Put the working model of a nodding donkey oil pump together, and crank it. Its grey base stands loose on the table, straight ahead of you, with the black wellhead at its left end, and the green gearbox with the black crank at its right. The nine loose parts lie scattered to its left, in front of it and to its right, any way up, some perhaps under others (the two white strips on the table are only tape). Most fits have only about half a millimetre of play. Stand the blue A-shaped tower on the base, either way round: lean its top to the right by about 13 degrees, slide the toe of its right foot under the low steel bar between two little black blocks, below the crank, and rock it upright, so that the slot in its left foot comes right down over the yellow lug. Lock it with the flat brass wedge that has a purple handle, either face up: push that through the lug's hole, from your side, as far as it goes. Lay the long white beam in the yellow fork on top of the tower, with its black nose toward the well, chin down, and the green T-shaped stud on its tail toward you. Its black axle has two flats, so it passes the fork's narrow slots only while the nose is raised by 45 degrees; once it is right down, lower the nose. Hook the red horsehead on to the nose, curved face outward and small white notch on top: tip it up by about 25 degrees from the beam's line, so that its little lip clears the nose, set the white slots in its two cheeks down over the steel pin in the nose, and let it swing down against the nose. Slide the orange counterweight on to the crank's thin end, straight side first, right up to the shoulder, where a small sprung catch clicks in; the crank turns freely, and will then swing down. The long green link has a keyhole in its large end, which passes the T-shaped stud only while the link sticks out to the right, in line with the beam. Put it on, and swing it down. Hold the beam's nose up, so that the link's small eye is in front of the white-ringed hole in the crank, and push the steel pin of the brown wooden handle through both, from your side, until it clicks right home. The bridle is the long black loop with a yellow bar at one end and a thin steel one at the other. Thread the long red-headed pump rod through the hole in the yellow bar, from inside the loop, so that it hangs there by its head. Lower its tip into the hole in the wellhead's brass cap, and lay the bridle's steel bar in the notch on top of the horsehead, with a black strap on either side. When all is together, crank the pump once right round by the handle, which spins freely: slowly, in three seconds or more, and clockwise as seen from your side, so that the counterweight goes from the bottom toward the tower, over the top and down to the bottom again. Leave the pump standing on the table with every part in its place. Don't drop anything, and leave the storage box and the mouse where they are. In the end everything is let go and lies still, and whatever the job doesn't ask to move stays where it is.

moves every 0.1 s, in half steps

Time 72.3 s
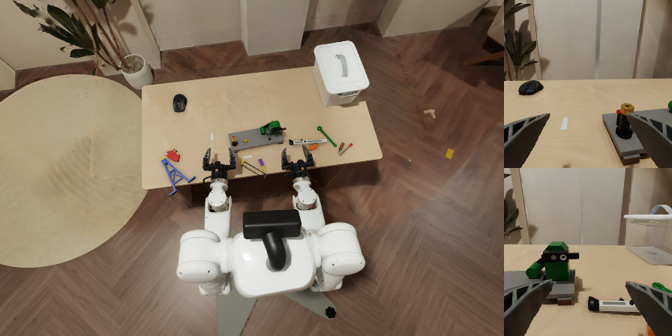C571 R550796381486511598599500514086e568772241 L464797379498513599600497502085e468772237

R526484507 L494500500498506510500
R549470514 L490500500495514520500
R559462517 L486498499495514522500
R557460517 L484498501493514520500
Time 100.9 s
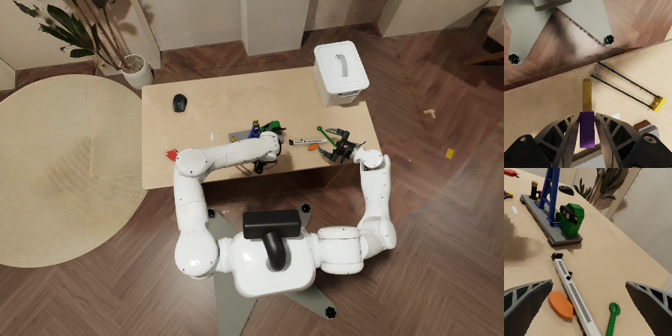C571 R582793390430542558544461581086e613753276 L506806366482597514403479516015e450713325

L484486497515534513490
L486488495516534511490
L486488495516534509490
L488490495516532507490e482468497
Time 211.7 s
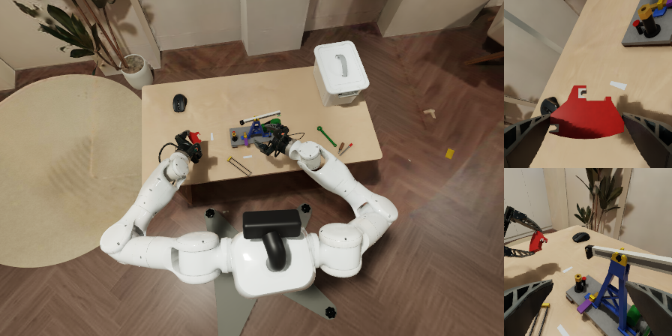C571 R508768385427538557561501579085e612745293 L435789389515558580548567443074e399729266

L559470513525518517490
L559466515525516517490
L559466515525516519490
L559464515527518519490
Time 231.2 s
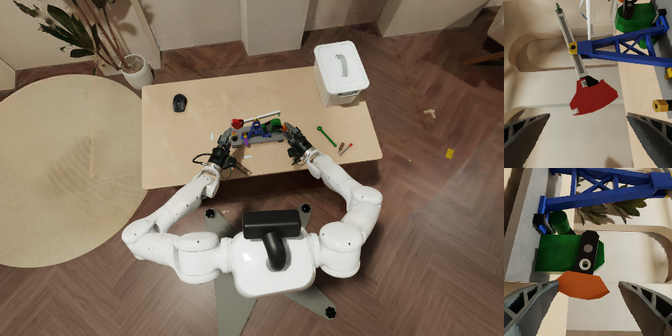C571 R540798408438502579498400501071e603746302 L477773388537501593496600500084e408743271

hold
hold
R504502500
R504502500
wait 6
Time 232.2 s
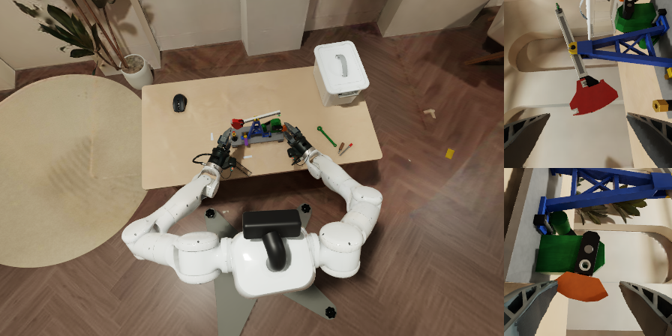C571 R540798408439502579498400501072e603746302 L477773388537501593496600500084e408743271

R519498477
R538498454
R532502457
R530504463488504503494
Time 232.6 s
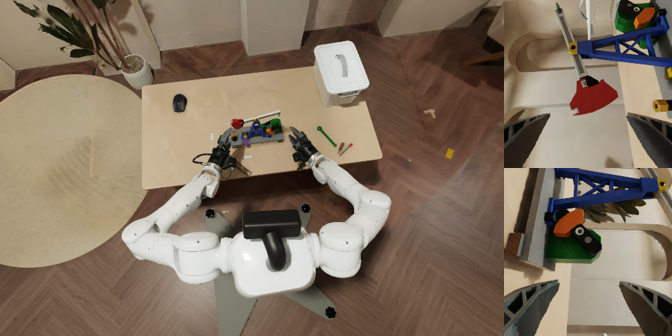C571 R546797402439502580498400501072e609744297 L477773388537501593496600500084e408743271

R542504460480510507494
R549504472474516507490
R535506488470518509492
R528500497471518511490
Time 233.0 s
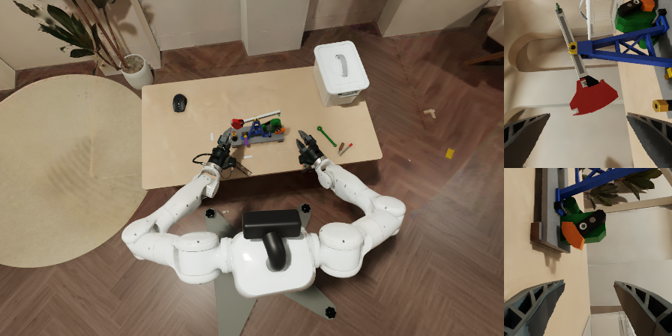C571 R556799398450516585506403522059e618738290 L477773388537501593496600500084e408743271

R532502498471518511494
R534504498470518509493
R532502498470518509495
R532500500470520509493
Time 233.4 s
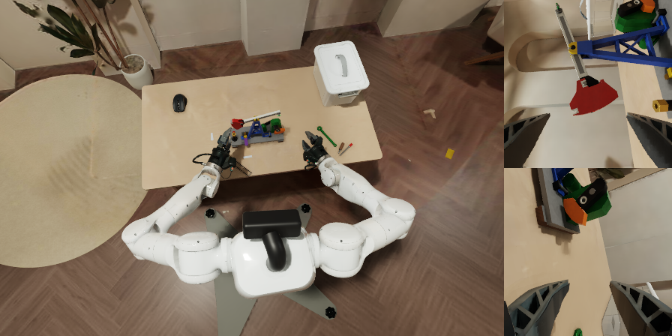C571 R564801397460531586515410540051e622734287 L477773388537501593496600500084e408743271

R532498502470520509495
R532498502471518511494
R532498502471518511500
R534500500472520509500
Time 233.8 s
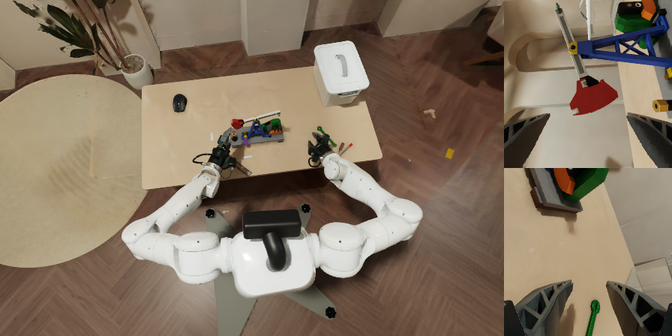C571 R573803397471551581530424558044e625729286 L477773388537501593496600500084e408743271

R534498502472520509500
R534500502470518509495
R536496504472518509500
R538498506472520509495e498500504
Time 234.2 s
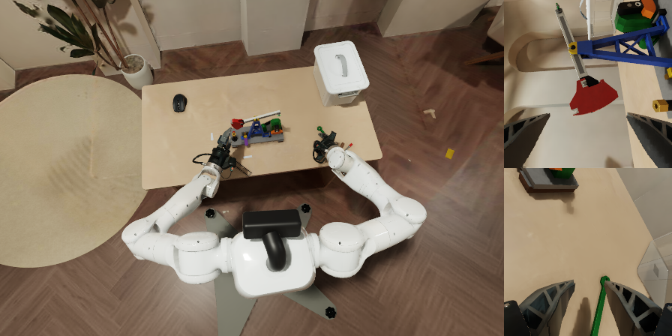C571 R581804396478567571544441568039e626727287 L477773388537501593496600500084e408743271

R540500504470520507500e496502508
R536502504472520509500
R534500506472520509500
R536500504470522509495
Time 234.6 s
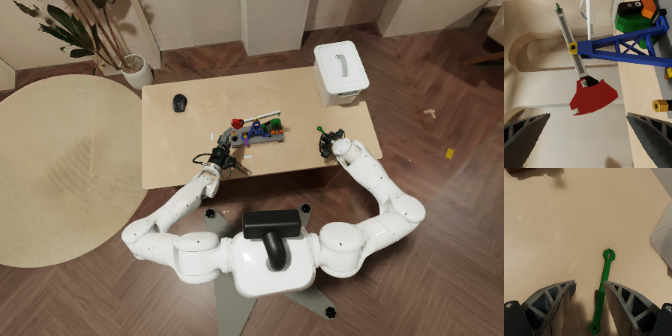C571 R589806395484581557557461572037e625727289 L477773388537501593496600500084e408743271

R534500506471522511495
R536500506472520509495
R536502506470520509500
R534502506474518509500
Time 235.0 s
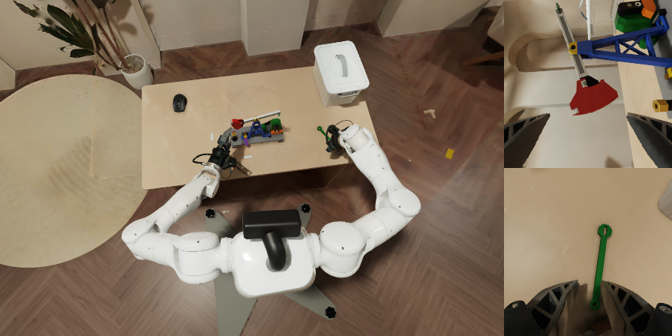C571 R596807396485591540570481569031e622726296 L477773388537501593496600500084e408743271

R530504503478516507500
R524504501482514505500
R510500502490506502500
R508500502492504502500
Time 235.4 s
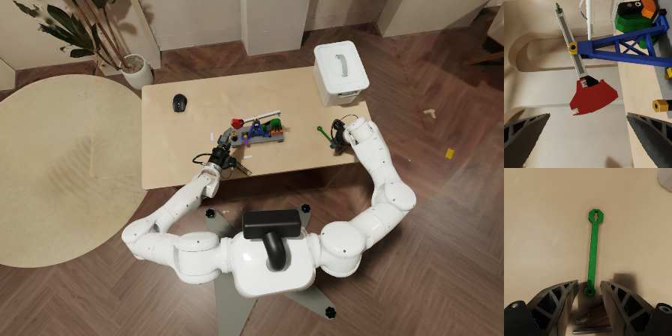C571 R601807396485594531576491565031e619726300 L477773388537501593496600500084e408743271

R508502500490506504500
R514502501488508501500
R514502501488508501500
R512502503488506503500
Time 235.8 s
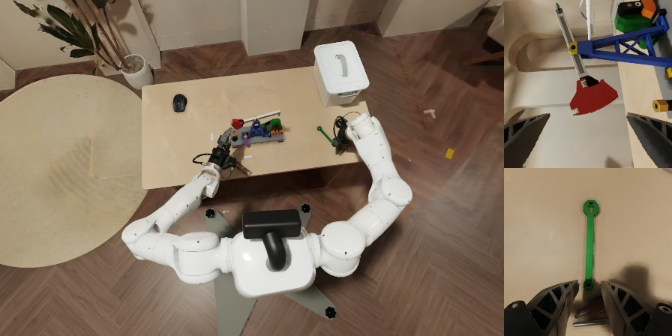C571 R604808395485596523579498561031e616725304 L477773388537501593496600500084e408743271

R508502502492504502500
R502500504
hold
hold
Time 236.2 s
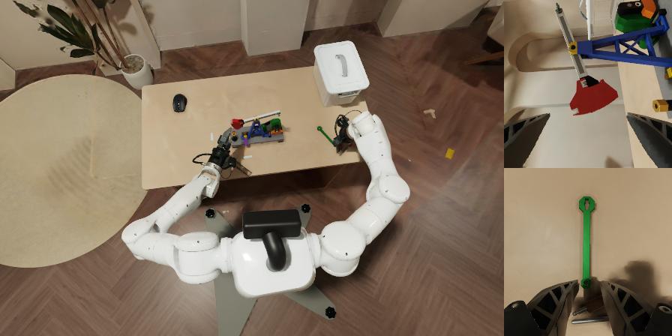C571 R605808396485596521580500560031e614725306 L477773388537501593496600500084e408743271

hold
hold
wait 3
R496528504
R492548510
